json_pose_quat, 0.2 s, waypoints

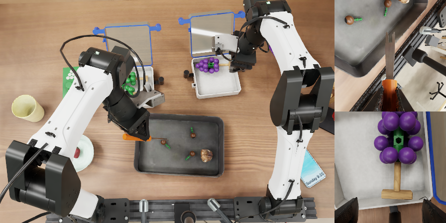R 452 -176 81, -3 23 -97, 100 -7 -4, 59. L 191 98 188, -43 -41 -80, -52 -62 59, 15. Camera 28 34 902, 30 0 -95, -2 -100 -1
{"right": {"position": [0.452, -0.176, 0.081], "rotation": [0.093, -0.729, -0.675, -0.069], "gripper": 0.059}, "left": {"position": [0.191, 0.098, 0.188], "rotation": [0.283, 0.889, -0.334, -0.136], "gripper": 0.015}}

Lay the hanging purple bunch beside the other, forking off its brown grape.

{"right": {"position": [0.441, -0.190, 0.147], "rotation": [0.079, -0.776, -0.616, -0.111], "gripper": 0.072}, "left": {"position": [0.192, 0.098, 0.188], "gripper": 0.000}}
